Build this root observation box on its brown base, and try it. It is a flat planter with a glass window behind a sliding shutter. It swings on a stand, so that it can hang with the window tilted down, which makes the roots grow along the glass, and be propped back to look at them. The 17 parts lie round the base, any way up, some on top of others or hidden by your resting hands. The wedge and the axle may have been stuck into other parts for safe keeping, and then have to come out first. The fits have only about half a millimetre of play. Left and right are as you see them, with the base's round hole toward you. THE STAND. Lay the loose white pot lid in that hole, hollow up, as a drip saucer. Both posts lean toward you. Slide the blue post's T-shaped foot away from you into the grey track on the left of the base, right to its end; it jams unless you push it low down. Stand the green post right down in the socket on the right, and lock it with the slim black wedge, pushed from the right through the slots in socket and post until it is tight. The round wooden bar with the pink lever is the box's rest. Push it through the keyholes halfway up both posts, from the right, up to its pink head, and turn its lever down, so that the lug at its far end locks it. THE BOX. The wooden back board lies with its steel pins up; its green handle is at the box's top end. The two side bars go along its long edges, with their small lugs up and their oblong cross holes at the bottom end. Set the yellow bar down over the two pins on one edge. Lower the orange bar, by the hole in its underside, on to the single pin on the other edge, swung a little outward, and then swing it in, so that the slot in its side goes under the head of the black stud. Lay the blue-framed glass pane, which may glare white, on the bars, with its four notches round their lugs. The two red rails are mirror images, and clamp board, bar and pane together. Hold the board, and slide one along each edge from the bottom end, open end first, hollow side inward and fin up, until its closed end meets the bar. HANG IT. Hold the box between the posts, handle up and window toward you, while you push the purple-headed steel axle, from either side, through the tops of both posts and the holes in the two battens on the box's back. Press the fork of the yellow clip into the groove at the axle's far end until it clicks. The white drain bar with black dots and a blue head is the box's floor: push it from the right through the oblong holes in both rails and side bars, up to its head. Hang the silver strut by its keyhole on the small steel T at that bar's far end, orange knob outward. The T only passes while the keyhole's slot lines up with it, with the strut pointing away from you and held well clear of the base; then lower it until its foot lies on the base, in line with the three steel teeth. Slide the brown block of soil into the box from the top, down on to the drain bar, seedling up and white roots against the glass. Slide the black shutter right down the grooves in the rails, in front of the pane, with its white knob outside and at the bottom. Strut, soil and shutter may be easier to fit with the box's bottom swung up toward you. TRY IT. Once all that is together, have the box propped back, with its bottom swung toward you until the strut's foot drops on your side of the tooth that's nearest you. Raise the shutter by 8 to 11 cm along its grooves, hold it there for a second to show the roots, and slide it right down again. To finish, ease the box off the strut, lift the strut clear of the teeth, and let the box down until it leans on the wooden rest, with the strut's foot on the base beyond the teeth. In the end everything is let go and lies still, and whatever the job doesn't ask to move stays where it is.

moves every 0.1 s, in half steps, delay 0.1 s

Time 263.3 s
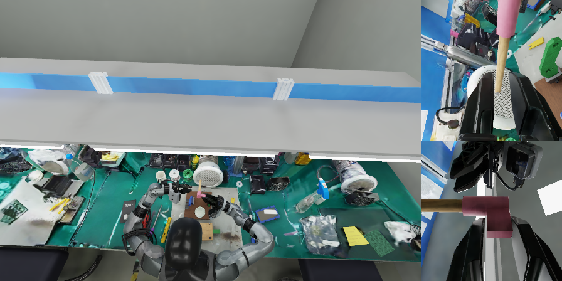C550 R495697328412462528502438422020e561696282 L480704340592534521487576437007e416708294

R536490481467502559490 L465562557461454489500
R545490490467504559490 L457580554459452492500
R550494496465504559490 L452588550457452492500
R556496503465504557490 L451600540457454494500
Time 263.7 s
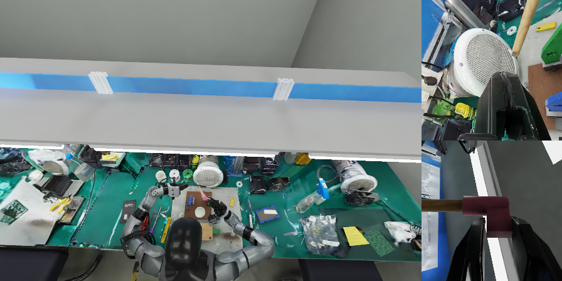C550 R502697325429442541523427436020e562701278 L473716350585536538511558420000e415711291

R559498507463502557490 L452606530457454494500
R565502512461502558490 L457612512455456496500
R570506516461502558490 L463614495455456496500e506542473
R574512522459502558490e508506471 L481608468455460494500e505546463
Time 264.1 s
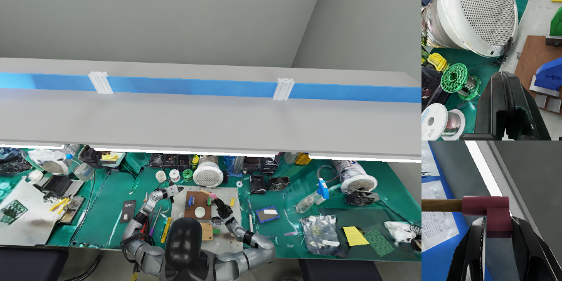C550 R513698327452433557546426451020e563703275 L465736353574546549537533413000e415716286

R578516525459504556490e507504469 L493598448457464492500
R581518529459504556490 L507576437461476487500
R579518531461502556490 L524564430464486481500
R579530533457502554490 L535546463479494486500
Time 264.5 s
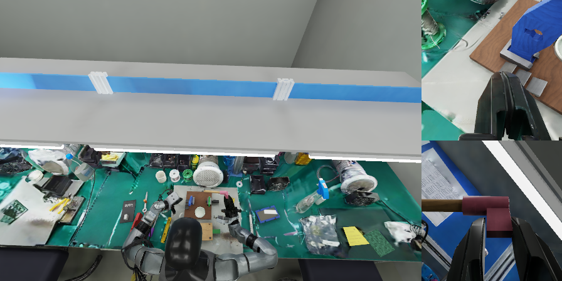C550 R527701332476438575568434467020e564703270 L463755343567556549555506417000e416723280

R581538533457504554490 L540536499491498493500
R577548533455504554490 L527522512
R575556532455504554490 L508514505
R567568526452502552490e502506482 L502504500
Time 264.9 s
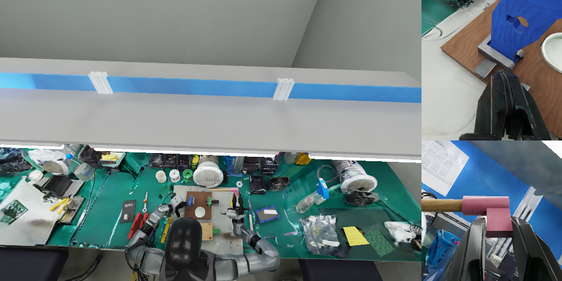C550 R539707338493453588583448479020e565701269 L469760341570555546557496418000e418727279

R562580521452502550490e502510482
R550590516452502548490
R537594513454500548490
R518618498448498545490
